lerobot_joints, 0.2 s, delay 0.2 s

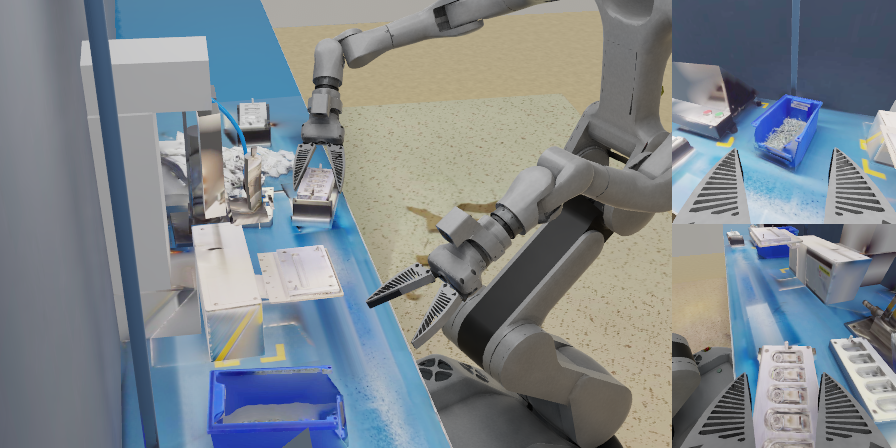R joints -79 -62 -9 -64 26 -2 66, 272 -413 62, 46 58 -67, 78 -62 -1, 94. L joints 68 1 0 -103 0 55 0, 511 243 186, 89 2 -46, 1 -100 -1, 119. Base. Camera 1258 1273 1143, -45 -73 -52, -85 52 0
{"right_j1.pos": -79.1, "right_j2.pos": -61.7, "right_j3.pos": -9.2, "right_j4.pos": -64.2, "right_j5.pos": 26.3, "right_j6.pos": -2.4, "right_j7.pos": 66.3, "right_grip.pos": 78, "left_j1.pos": 68.4, "left_j2.pos": 1.1, "left_j3.pos": -0.4, "left_j4.pos": -102.5, "left_j5.pos": -0.2, "left_j6.pos": 55.5, "left_j7.pos": 0.0, "left_grip.pos": 99, "forward.pos": 0.0, "left.pos": 0.0, "turn_left.pos": 0.0}

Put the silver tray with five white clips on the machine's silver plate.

{"right_j1.pos": -78.7, "right_j2.pos": -62.3, "right_j3.pos": -9.6, "right_j4.pos": -64.2, "right_j5.pos": 26.6, "right_j6.pos": -2.1, "right_j7.pos": 65.9, "right_grip.pos": 51, "left_j1.pos": 68.4, "left_j2.pos": 1.1, "left_j3.pos": -0.4, "left_j4.pos": -102.5, "left_j5.pos": -0.2, "left_j6.pos": 55.5, "left_j7.pos": 0.0, "left_grip.pos": 99, "forward.pos": -0.1, "left.pos": -0.1, "turn_left.pos": 0.0}
